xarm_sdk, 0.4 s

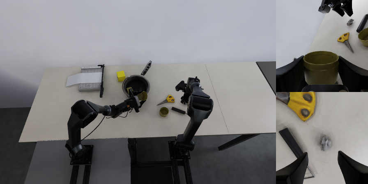R 323 -407 78, 1 -5 -100, 67 -74 5, 59. L 321 -86 152, 55 -80 -24, -67 -25 -70, 61. Camera -191 -31 1031, 53 -3 -85, -5 -100 0
right.set_servo_cartesian([323.5, -406.9, 77.8, 177.4, 1.8, 42.2])
right.set_gripper_position(504)
left.set_servo_cartesian([320.7, -86.1, 152.5, -108.6, -42.2, -132.5])
left.set_gripper_position(522)

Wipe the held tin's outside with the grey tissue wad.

right.set_servo_cartesian([334.0, -417.8, 58.7, 179.8, 1.1, 40.0])
right.set_gripper_position(512)
left.set_servo_cartesian([320.7, -86.2, 152.5, -108.5, -42.2, -132.5])
left.set_gripper_position(181)
